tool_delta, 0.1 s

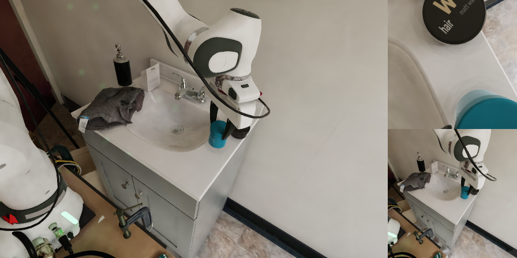R 114 455 485, -1 100 -2, 45 -1 -89, 65. Camera 548, 5 69 72, 100 -7 0

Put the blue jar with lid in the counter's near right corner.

R438519493501502506459
